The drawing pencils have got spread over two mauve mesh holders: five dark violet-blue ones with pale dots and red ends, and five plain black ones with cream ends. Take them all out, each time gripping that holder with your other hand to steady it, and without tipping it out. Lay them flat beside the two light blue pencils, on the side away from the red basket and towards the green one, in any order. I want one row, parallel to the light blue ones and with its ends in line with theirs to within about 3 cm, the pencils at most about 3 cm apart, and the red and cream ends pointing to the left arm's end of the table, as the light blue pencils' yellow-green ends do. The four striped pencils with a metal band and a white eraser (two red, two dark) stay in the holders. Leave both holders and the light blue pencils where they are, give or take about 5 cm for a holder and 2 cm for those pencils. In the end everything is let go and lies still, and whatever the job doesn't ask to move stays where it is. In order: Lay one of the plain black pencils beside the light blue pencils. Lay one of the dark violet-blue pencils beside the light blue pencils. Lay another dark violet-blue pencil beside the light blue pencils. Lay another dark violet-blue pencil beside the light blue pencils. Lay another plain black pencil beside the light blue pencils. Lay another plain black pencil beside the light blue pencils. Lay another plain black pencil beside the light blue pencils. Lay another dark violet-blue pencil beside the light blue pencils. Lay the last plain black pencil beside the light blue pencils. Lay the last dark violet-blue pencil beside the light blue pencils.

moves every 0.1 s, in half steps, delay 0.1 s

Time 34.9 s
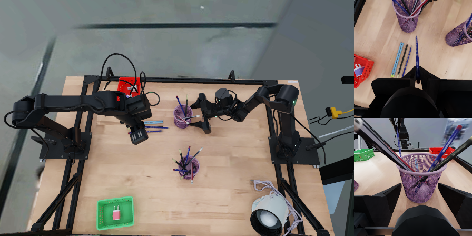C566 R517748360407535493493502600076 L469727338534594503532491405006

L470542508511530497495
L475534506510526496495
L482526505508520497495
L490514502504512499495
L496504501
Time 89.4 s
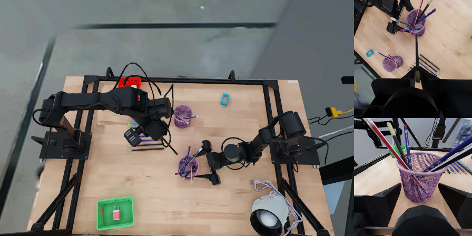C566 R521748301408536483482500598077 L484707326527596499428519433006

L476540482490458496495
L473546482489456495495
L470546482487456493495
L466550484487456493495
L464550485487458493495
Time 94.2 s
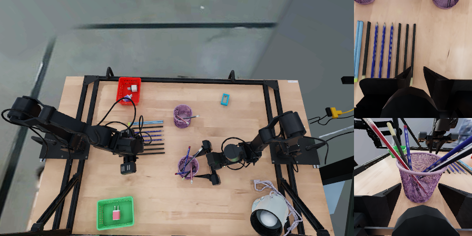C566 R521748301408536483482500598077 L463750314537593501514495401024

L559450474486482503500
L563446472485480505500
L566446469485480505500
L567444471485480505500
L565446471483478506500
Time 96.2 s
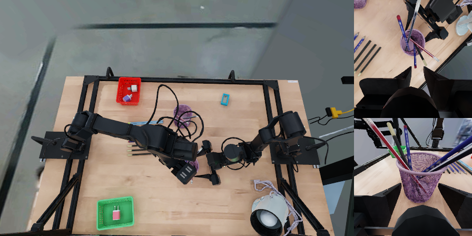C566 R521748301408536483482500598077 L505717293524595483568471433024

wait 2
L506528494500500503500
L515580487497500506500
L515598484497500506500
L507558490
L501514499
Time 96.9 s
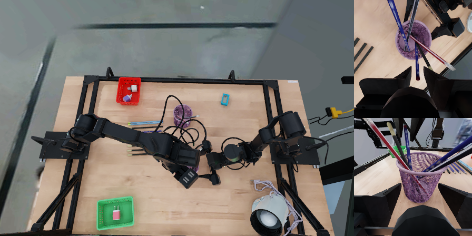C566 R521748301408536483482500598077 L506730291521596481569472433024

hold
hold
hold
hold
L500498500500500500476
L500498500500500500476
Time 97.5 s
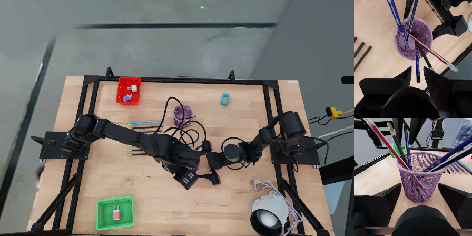C566 R521748301408536483482500598077 L506731290521596481569472433019

L500500500500500500487
L500500500500500500495
L500500500500500500495
L500500500500500500495
L489482495503504500495
L454442481508512497495
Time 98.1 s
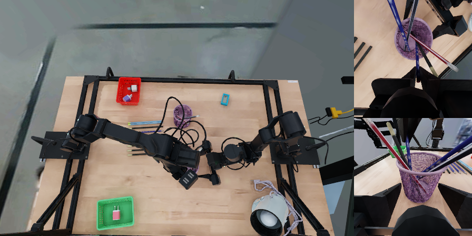C566 R521748301408536483482500598077 L506730290521596482569472433006

L409396470515522493495
L372370471520532488495
L360372484521534487495
L373398499518528490495
L415436507513518493495
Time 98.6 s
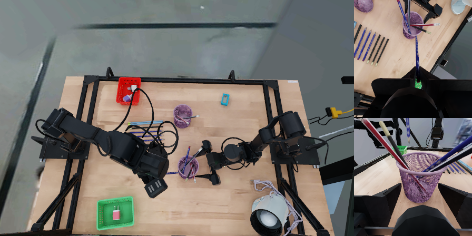C566 R521748301408536483482500598077 L481704285526596489550477416006

L463474506506508497495
L493496502
hold
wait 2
L500504503
L503512508501504499495
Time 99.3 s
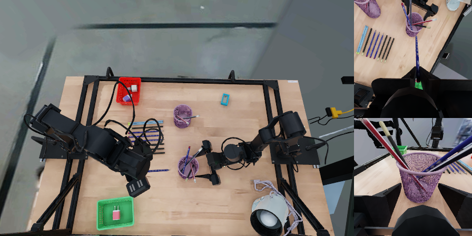C566 R521748301408536483482500598077 L473698286527596492544480413006

L505526518506508497495
L503538528508512494495
L501550537510516493495
L498560545513518493495
L495568548515520493495
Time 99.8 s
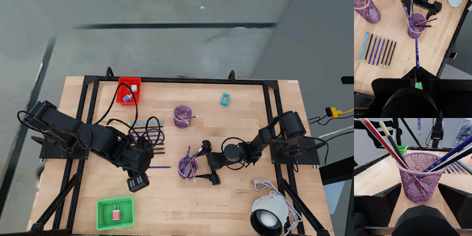C566 R521748301408536483482500598077 L474707292530595494535483408006

L490572551515520493495
L483576553515520493495
L477576553517520494495
L474572550515518495495
L474566544514516497495
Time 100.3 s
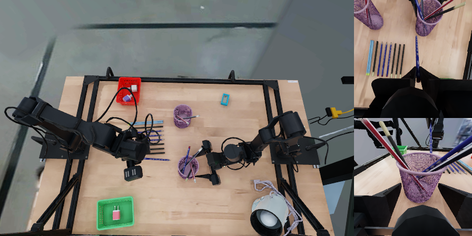C566 R521748301408536483482500598077 L469725305535594500517494402006

L475556537511514497495
L479540527508510497495
L488524516506506497495
L494508506
hold
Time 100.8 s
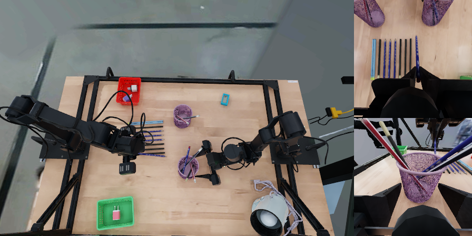C566 R521748301408536483482500598077 L464736312538593503508500400006

hold
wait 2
L499512501
L494540497
L486572495
L474592495
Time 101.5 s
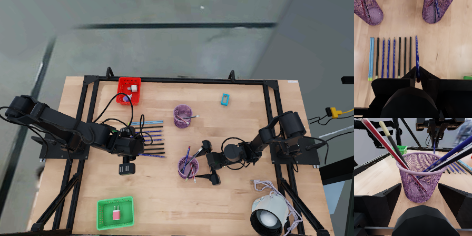C566 R521748301408536483482500598077 L463740312538592504507501400006

L465594496
L460582501
L470554502
L487524502
L497506500
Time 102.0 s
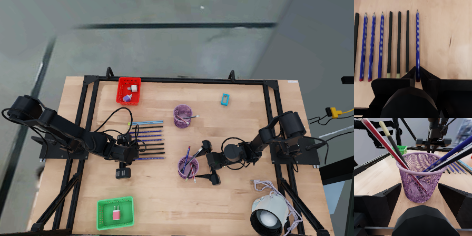C566 R521748301408536483482500598077 L457758312539592503507501400006

hold
hold
hold
L497502500499500501520
L497502500500500503520
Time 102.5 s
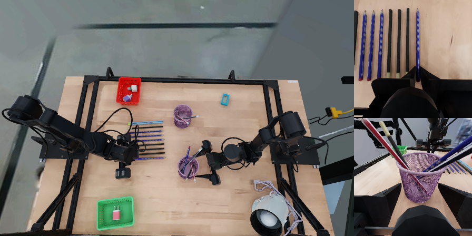C566 R521748301408536483482500598077 L456758312539592504507501400007

L499492501501500501516
L503480500
L503484500
L503492500
L504498499
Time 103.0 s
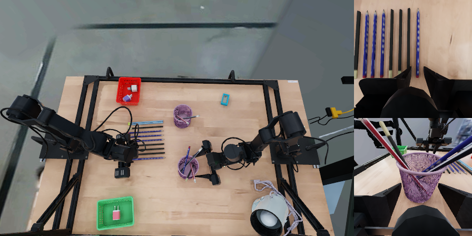C566 R521748301408536483482500598077 L455757312537593504507501400025

L504498499
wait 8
L504496499497498500500
L513490493492492500500
L525484485486486500500
L538476478479478502500
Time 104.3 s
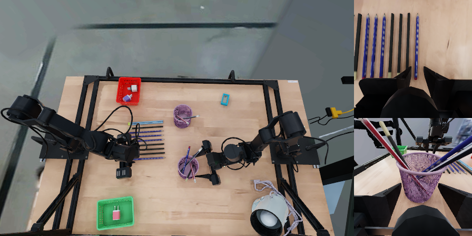C566 R521748301408536483482500598077 L458755311538592502511498401025

L549466472475472503500
L559460468468466505500
L567456465463462506500
L574452463462458508500
L579446462459456511500
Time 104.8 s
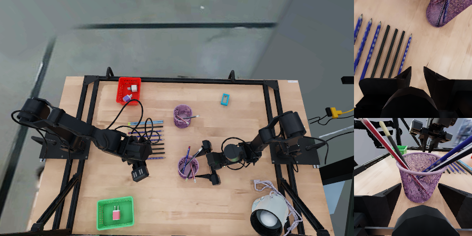C566 R521748301408536483482500598077 L472746303536593489539475411025

L580446463458454512500
L579448467456452513500
L579448470455452515500
L576448473455454518500
L572450478458456518500
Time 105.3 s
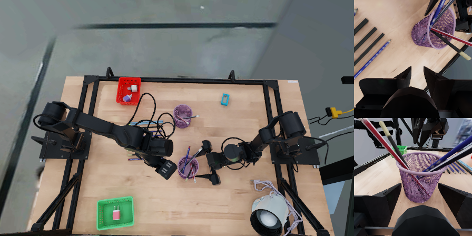C566 R521748301408536483482500598077 L493733295534590471573456448025

L563456480462460519500
L558460483465464519500
L549466489468468519500
L542470491472472517500
L532476495478478515500
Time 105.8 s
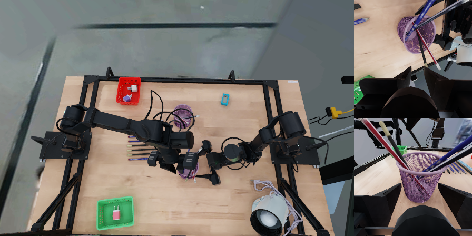C566 R521748301408536483482500598077 L508723290532584456591459489025

L524482495482484510500
L513492498489490506500
L506498500
hold
hold
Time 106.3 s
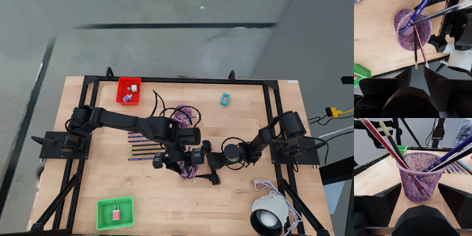C566 R521748301408536483482500598077 L512720290532581451594465503025

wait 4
L501508496504496501500
L508524491513486501500
L515542487520474500500
L520550486524466498500
L517544483521466495500
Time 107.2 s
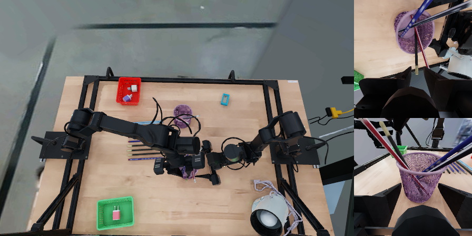C566 R521748301408536483482500598077 L514725288537585463593464510025

L511526488513476496500
L504510496506488497500
hold
hold
hold
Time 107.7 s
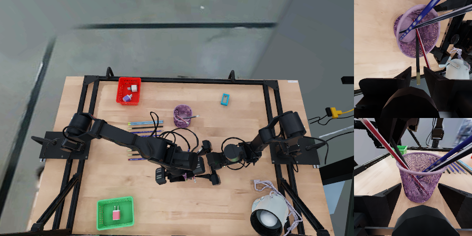C566 R521748301408536483482500598077 L516730286543587476590461519025

hold
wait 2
L500500500500500500475
L500500500500500500475
L499500501500500500487
L500500500500500500495
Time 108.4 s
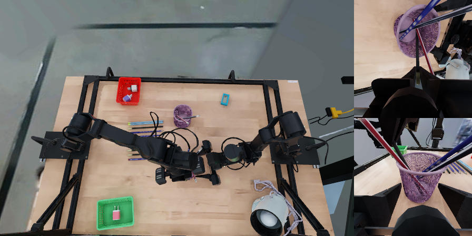C566 R521748301408536483482500598077 L516730286543587476590461519006

L500500500500500500495
L500500500500500500495
L498490493499498499495
L490468473500490492495
L479434452500480480495
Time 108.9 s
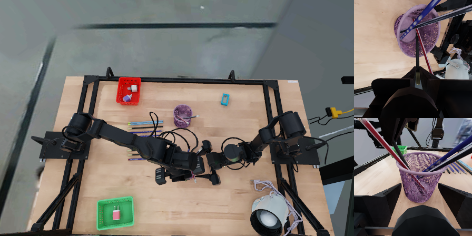C566 R521748301408536483482500598077 L515729285544586476589460520006

L463408434495470473495
L451392430487466468495
L441388437481466465495
L438396449477468466495
L447414463475474474495
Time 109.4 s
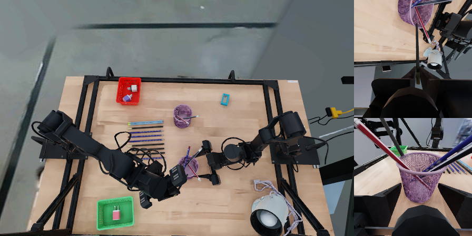C566 R521748301408536483481500598077 L505705270569570485568442545006

L464446479483484483495
L486478495493494493495
hold
hold
hold
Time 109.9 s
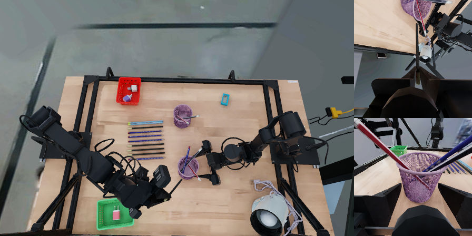C566 R521748301408536483481500598077 L499696266578561486557440556006

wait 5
L500502500
L497504503504502501495
L496510507510506501495
L495514511516510501495
L493522516520512502495
L490524519523514502495
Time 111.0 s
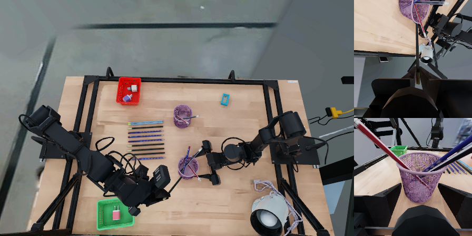C566 R521748301408536483482500598077 L498698268577563487560437549006

L488528521528518502495
L485530527533522504495
L484534529534524505495
L481536531535524506495
L478540532538528506495
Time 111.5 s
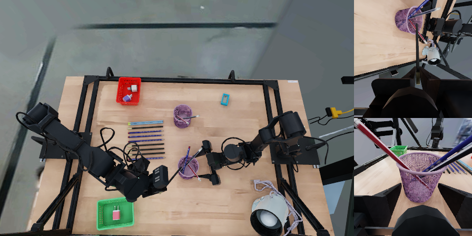C566 R521748301408536483482500598077 L495705274572568490569430520006

L475542534538532506495
L474544536540532508495
L471544536540534508495
L468544536541536509495
L468546539540538511495
